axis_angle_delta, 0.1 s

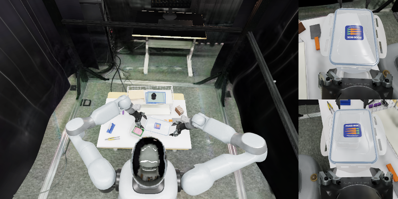R 413 -171 178, 14 54 -83, 97 -26 -1, 82. L 467 29 174, -14 -50 -85, -97 26 1, 82. Camera -140 5 1406, 57 0 -82, 1 -100 1

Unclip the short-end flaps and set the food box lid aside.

right position: 0.0 -3.1 0.3; rotation: -0.46 0.03 0.89 1.1; gripper: 7.0
left position: -0.3 -3.1 0.4; rotation: -0.67 -0.03 0.74 1.4; gripper: 7.0
